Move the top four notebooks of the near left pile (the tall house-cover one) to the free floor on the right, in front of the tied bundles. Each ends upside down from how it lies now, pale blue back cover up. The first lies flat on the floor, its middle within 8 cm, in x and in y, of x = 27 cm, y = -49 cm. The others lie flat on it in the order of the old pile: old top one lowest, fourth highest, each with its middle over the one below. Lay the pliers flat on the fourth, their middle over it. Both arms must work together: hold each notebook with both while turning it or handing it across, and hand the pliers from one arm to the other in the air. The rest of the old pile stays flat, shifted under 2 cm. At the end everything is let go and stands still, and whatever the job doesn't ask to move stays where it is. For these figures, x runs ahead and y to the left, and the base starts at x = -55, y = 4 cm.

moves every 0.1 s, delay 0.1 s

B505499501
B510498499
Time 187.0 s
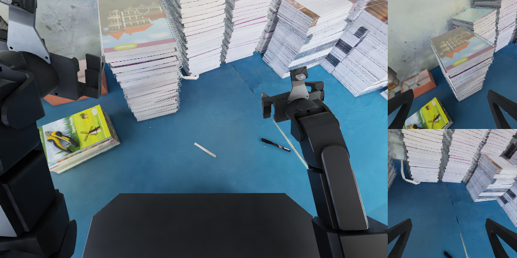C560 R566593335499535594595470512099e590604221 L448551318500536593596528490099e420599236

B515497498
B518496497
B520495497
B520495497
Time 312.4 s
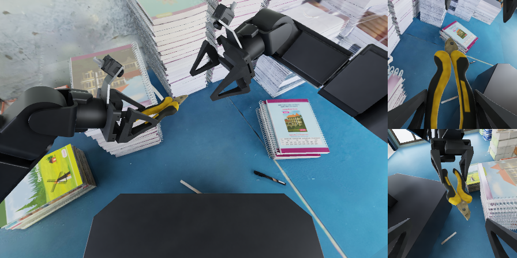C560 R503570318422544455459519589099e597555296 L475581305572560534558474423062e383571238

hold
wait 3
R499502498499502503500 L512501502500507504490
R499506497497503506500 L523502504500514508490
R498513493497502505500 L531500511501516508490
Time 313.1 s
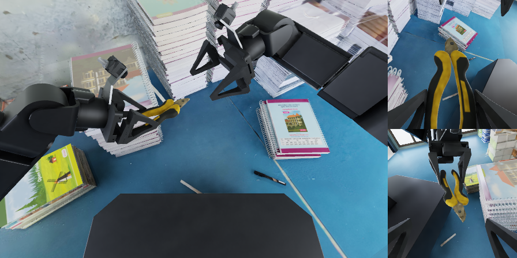C560 R503570318420540456460519590099e597557295 L477581304571564530554477419062e384571242

R495516493498501503500 L532504512500516508490
R491518493499501502491 L520504508499509504490
R489522491500501501491 L508502507
R489522489499500501495 L501503503
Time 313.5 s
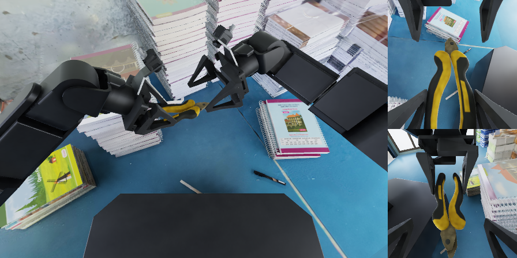C560 R501578315418536457461519590093e595565291 L486581307570569518540483410061e391573256

R489520490 L500503502e497494503
R489514494 L500503502e497493504
R491509495 L498503502
R495504497500500500460 L499501503
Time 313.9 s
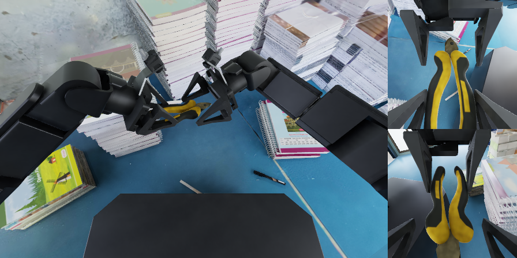C560 R496586311418535456460520590090e591572287 L486582307570569518541482410061e390572257

R499501499500500500460 L500499502
R500500501501500499460 L501498500
R500499500501500500460 L500499502
R500499500501500500460 L500499502
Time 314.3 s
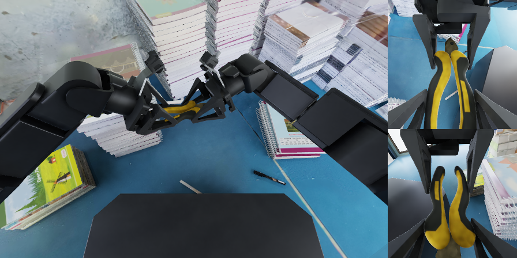C560 R495586310417535456461520590058e590573287 L486582307570570518540482410061e390572257

R500499500501500499460 L499499502
L499499501
hold
hold
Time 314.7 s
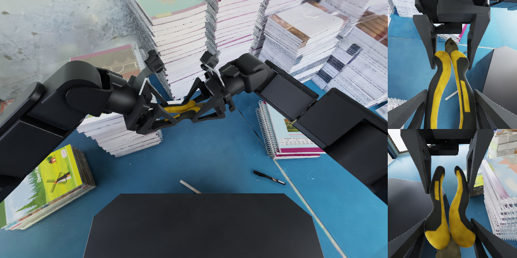C560 R495586311417535456461520590058e590573287 L486582307570569518540482410061e390572257

hold
hold
hold
R501498500 L500499500500500500530
L500499500500500500530
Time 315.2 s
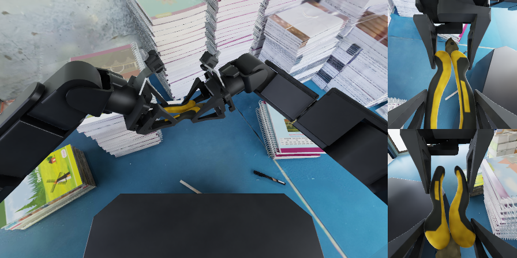C560 R495587311417535456461520590058e590573287 L486582307570569518541482411063e390571257

R500498499 L500499499500500501526
R499496499 L501499498500501501507
R500497499 L501498498
R500497500 L501498498
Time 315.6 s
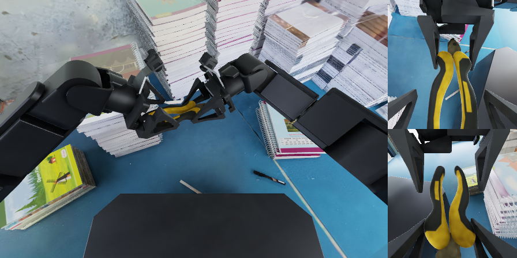C560 R495587311418537457461519590058e590573287 L486582308569570518542482411090e390571257

R500497500 L501499498
L492487497
L482476495
L475469498503499500500
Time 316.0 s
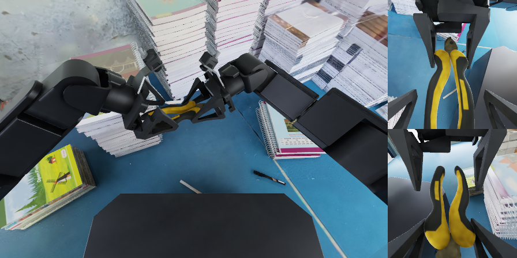C560 R495587310417536456461519590058e590573287 L485581307570570516540479411090e389570257

R507502502 L475469497503499500500
R514506505 L477469495e477468492
R519510509 L477469496e477465492
R525513513499504498490 L484481498503500502500
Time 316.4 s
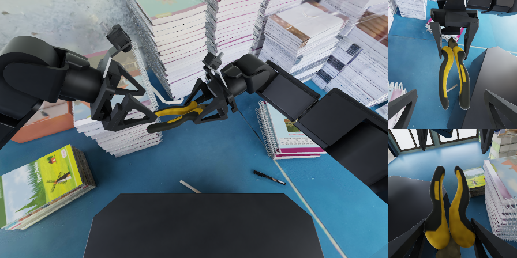C560 R498587310418535455459518589058e591573286 L475569305570569517541480411090e381561254

R528514514500505498490 L496493499
R529515515501509497490 L503497498
R529518515501513496490 L503497498
R530517511501516496490 L503497498e498493502
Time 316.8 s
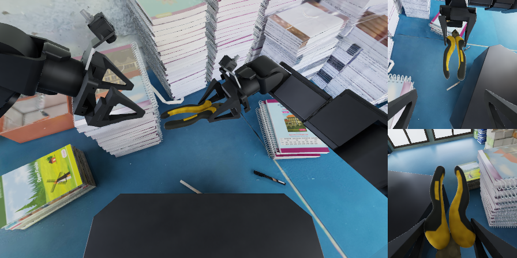C560 R507592314416538462466517592058e596574283 L472567305569570518542482411090e378555252

R528514509503517495490 L503497498e497492502
R527509508504517496490 L501499497
R526509508505517496490 L499501498
R527510507505518496490e517510465
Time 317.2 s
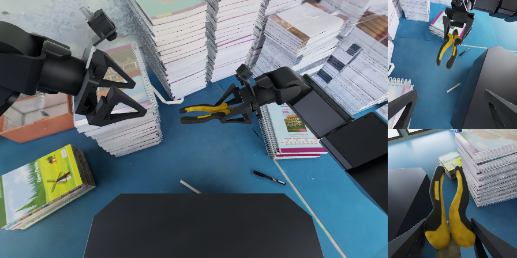C560 R518599319413546484490515598058e603580270 L473566305570569519541483411090e378554253

R528510507504518497490e515509465
R530511506505516495490
R527510508504517495490
R526510507504517495490
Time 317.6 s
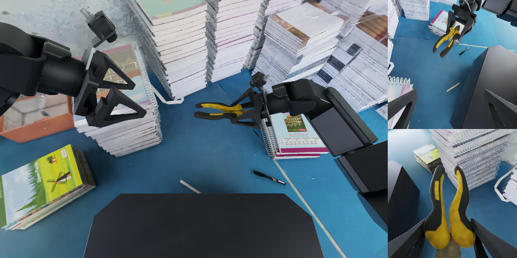C560 R528605323415552509516509598058e608585256 L473566305570570518541482411090e377554253

R528510507505517495490 Le498493501
R529510507504517496490 Le498493501
R529511507504517495490 L498498501
R528511508504518495490 L500497501
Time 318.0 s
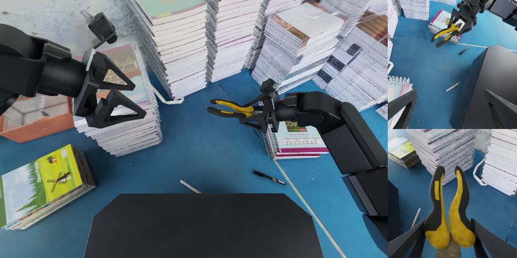C560 R539610326424557532540501592057e608589244 L473566305569570518541482411090e377553253

R526510506504517496490 L501497501
R525511506504516496490 L501497501
R523511506504517496490 L501498501
R523511507504517496490
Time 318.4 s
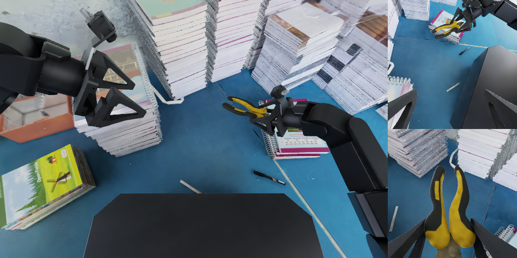C560 R551616330440560553561492579057e607592234 L472566305569570518541482411090e377552253

R522511505504515497490
R523512506503515498490
R525513506502515498490
R524515506501515499490
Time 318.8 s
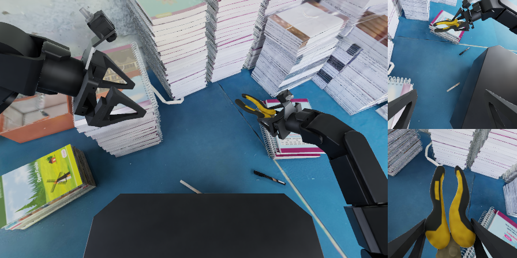C560 R560621333456559568576485563057e603595227 L472566305569570518541482411090e377552253

R525517506500515499490
R526520505500514500490
R527522504499514500490
R527524503498514500490
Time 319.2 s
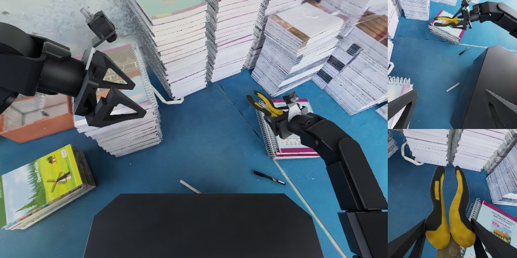C560 R569625337471557577587482547057e599598224 L473566305569570518541482411090e377552253

R525523504498513502490
R525524503498512502490
R527524504498512502490
R518517502498507501490
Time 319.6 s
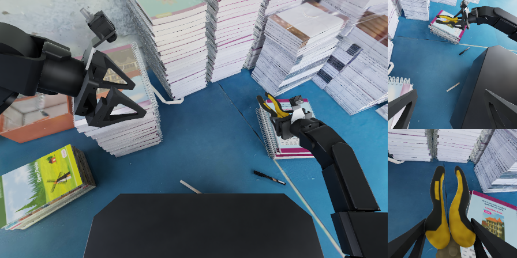C560 R578631339482556581593484531057e596599223 L473566305569570518541482411090e377552253

R516516502498506501490
R516512504499507501490
R518512505499508502490
R511507505500505501490
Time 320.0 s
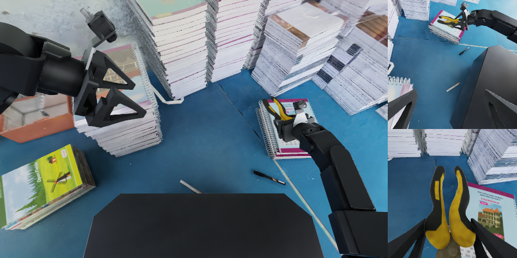C560 R584637339488557581596486524057e595600223 L473566305569570518541482411090e377552253

R510504507500505501490
R510503507500505501490
R510503507500505501490
R510504505500504500490
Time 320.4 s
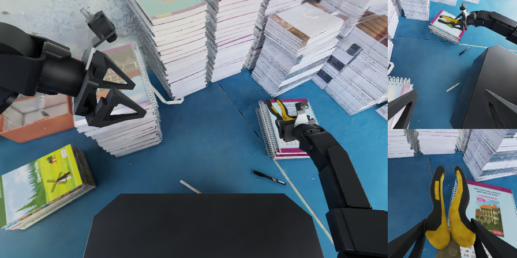C560 R587640340492557582598488518057e594601224 L473566305569570518541482411090e377552253

R509504505500504500490
R509504506500504500490
R508503506500504501490
R506501505
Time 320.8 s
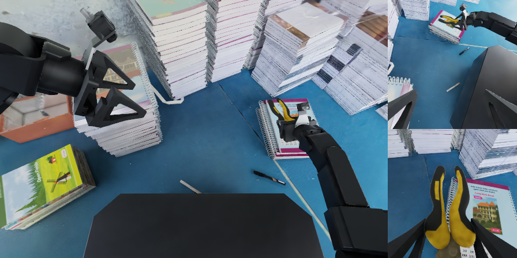C560 R589641341494557582598488515057e593601224 L473566305569570518541482411090e377552253

R504500504
R503499504
R503499504
R503498504
R503498504
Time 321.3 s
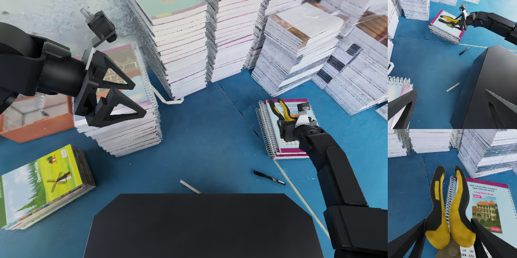C560 R590642341495557582598489514057e593601225 L473566305569570518541482411090e377552253

R502498503
R502499501
hold
hold
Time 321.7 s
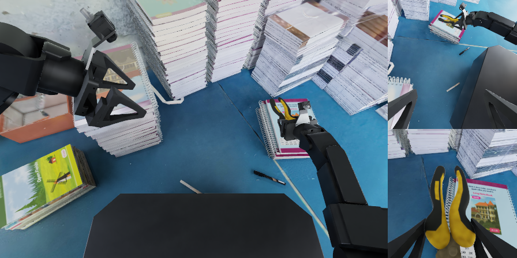C560 R590642342496557582599489513057e592601226 L473566305569570518541482411090e377552253

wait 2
R508507502501503500490
R516514504501507501490
R520521503500509503490
R519522502500509503490
R519522502500509502490
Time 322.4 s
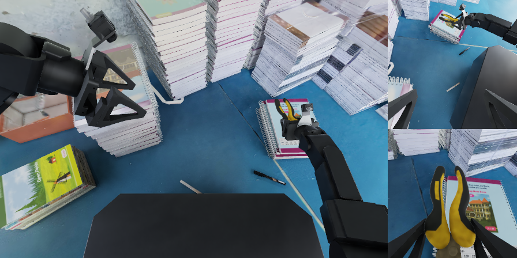C560 R597647343503554584600490503057e591602228 L473566305569570518541482411090e377552253

R519521503500509502490
R519522503500509502490
R519521503501509502490
R519522502500509502490
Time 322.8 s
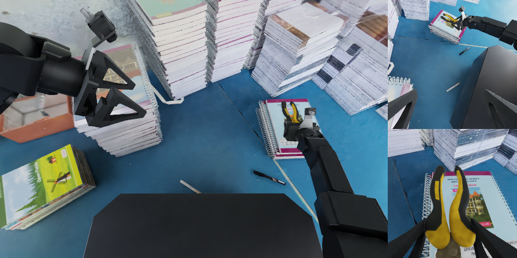C560 R604654345512552584599493490057e589602233 L473566305569570518541482411090e377552253

R519523501500509503490
R519523501500509503490
R520523501500510503490
R519523501500510503490
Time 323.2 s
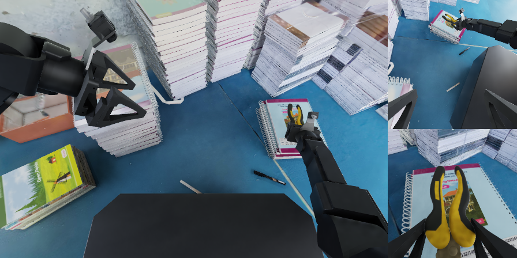C560 R612661347522551583597496477057e589601240 L473566305569570518541482411090e377552253

R518523501500509503490
R510519499499505503490
R505515497497502502490
R503511495
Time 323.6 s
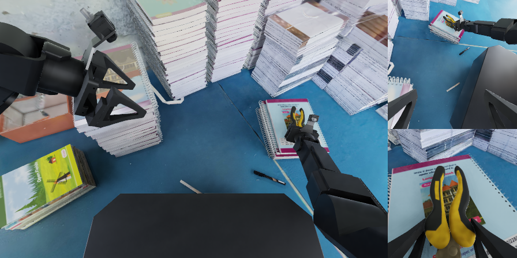C560 R617669348528551581595499468057e589599248 L473566305569570518541482411090e377552253

R503508498
R503504500
R504501500
R504499499500500499528
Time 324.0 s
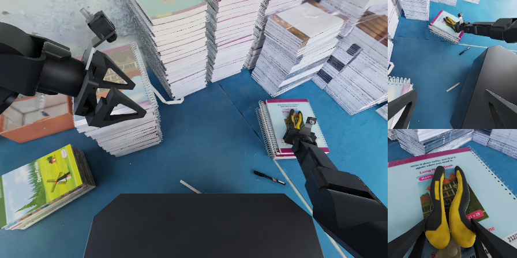C560 R617672348528552581594500467057e589598250 L473566305569570518541482411090e377552253

R504498499500500499528
R504498499500499499525
R503499498500499499506
R504499498
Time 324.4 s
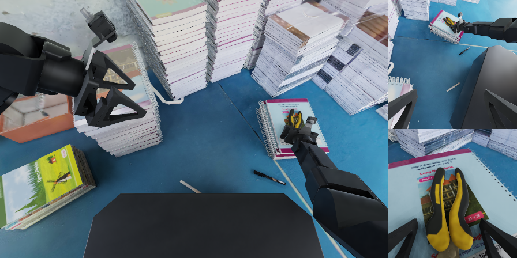C560 R617671348528551581594500467084e589598251 L473566305569570518541482411090e377552253

R502500497
R501501498
R499494494
R498488490
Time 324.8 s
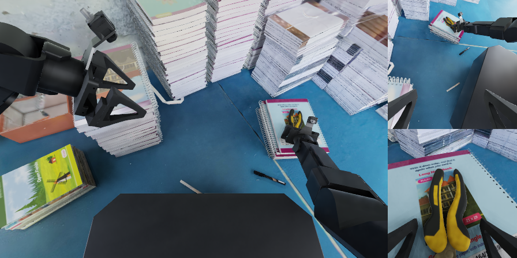C560 R618671348528552581595499467084e589598249 L473566305569570518541482411090e377552253

R495472485
R492465480
R489456481504500500500
R487454483504500500500
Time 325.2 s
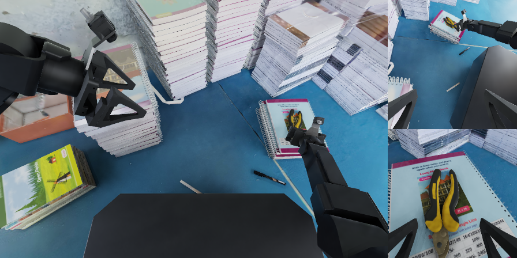C560 R617663341528554579595497468084e588602236 L473566305569570518541482411090e377552253

R489452484505500500500
R490454481504500500500
R493472487
R495486495503500500500e490502490
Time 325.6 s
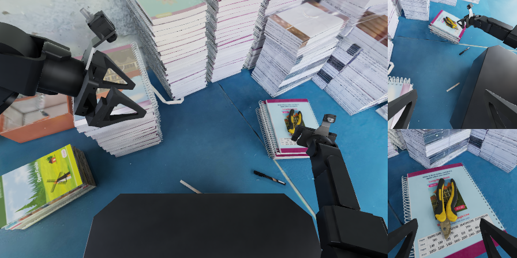C560 R614648335528552580595497468084e586604223 L473566305569570518541482411090e377552253

R497498498e491502498
R498500498
R498499498
R498499498
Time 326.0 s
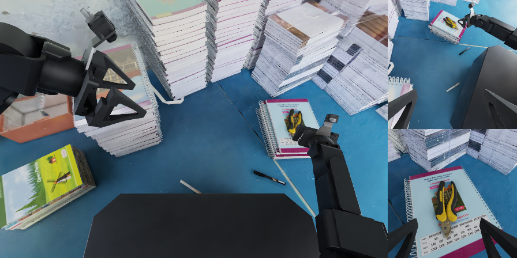C560 R614646334529551581595498468084e584604221 L473566305569570518541482411090e377552253

R498498499
R498499499
hold
hold
hold
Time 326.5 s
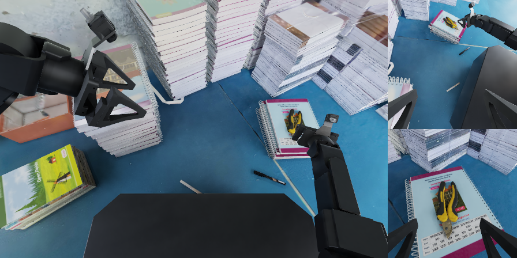C560 R613646334529551581594499467084e584604221 L473566305569570518541482411090e377552253

hold
hold
hold
hold
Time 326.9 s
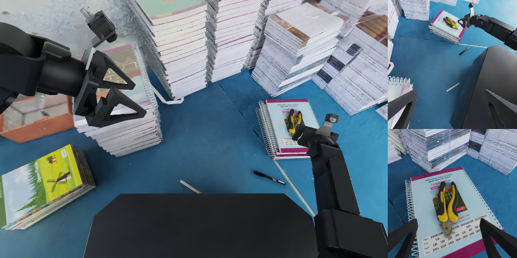C560 R613646334529551581595499467084e584604221 L473566305569570518541482411090e377552253

hold
hold
hold
hold
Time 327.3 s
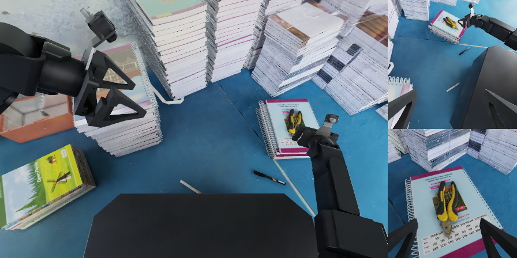C560 R613646334529551581595499467084e584604221 L473566305569570518541482411090e377552253

hold
hold
hold
hold
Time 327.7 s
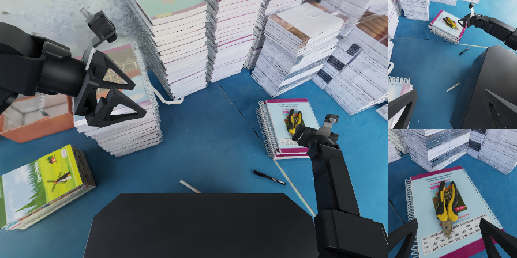C560 R613646334529551581595499467084e584604221 L473566305569570518541482411090e377552253

done
